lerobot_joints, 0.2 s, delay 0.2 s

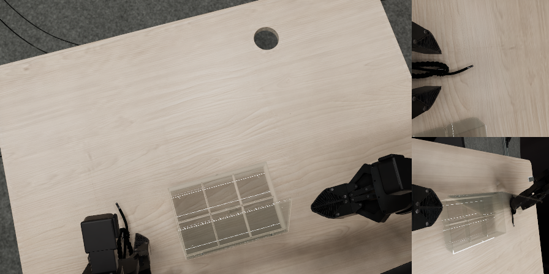R joints 23 -58 22 -116 -8 8 41, 225 -144 111, 6 71 -71, 99 -13 -4, 0. L joints 31 21 -12 -123 27 52 21, 257 187 33, 50 -7 -86, -14 -99 0, 50. Camera 156 66 956, 26 -7 -96, -27 -96 0
{"right_j1.pos": 23.2, "right_j2.pos": -58.5, "right_j3.pos": 22.1, "right_j4.pos": -115.8, "right_j5.pos": -7.8, "right_j6.pos": 8.1, "right_j7.pos": 40.6, "right_grip.pos": 0, "left_j1.pos": 31.1, "left_j2.pos": 21.0, "left_j3.pos": -12.2, "left_j4.pos": -123.2, "left_j5.pos": 27.0, "left_j6.pos": 51.9, "left_j7.pos": 21.1, "left_grip.pos": 47}

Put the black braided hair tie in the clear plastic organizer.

{"right_j1.pos": 23.2, "right_j2.pos": -58.5, "right_j3.pos": 22.1, "right_j4.pos": -115.8, "right_j5.pos": -7.8, "right_j6.pos": 8.1, "right_j7.pos": 40.6, "right_grip.pos": 0, "left_j1.pos": 29.9, "left_j2.pos": 22.5, "left_j3.pos": -14.0, "left_j4.pos": -120.1, "left_j5.pos": 28.3, "left_j6.pos": 48.8, "left_j7.pos": 21.8, "left_grip.pos": 46}
